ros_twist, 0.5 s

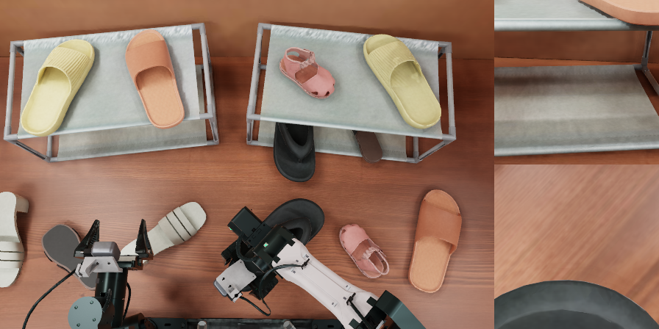R 135 21 66, -34 38 -86, 75 67 0, 88. L 236 274 214, 100 1 -8, 1 -100 1, 93. Camera 152 6 969, 28 0 -96, 1 -100 0

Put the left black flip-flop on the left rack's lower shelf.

right_twist: {linear: {x: 0.039, y: 0.042, z: -0.009}, angular: {x: -0.07, y: -0.01, z: -0.66}}
right_gripper: {position: 0.065}
left_twist: {linear: {x: 0.000, y: 0.000, z: 0.000}, angular: {x: 0.00, y: 0.00, z: 0.00}}
left_gripper: {position: 0.093}
